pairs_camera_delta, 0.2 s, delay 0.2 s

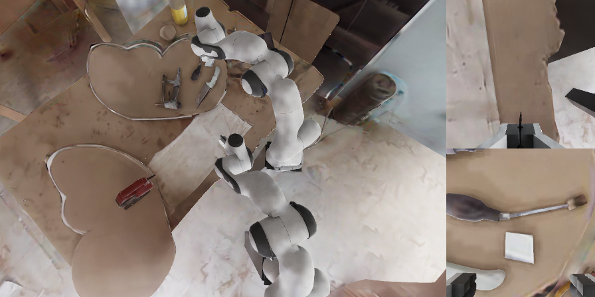R -85 -576 1293, 4 21 98, 15 -97 20, 78. L 53 34 1253, -1 25 97, 65 74 -18, 2. Camera 1289, 0 -25 -97

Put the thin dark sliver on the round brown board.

R: position x=+0 y=+0 z=+0 rotation rx=-0.1 ry=+0.1 rz=+0.0 | L: position x=-1 y=+1 z=-4 rotation rx=-0.2 ry=+0.2 rz=+0.0 grip=-2
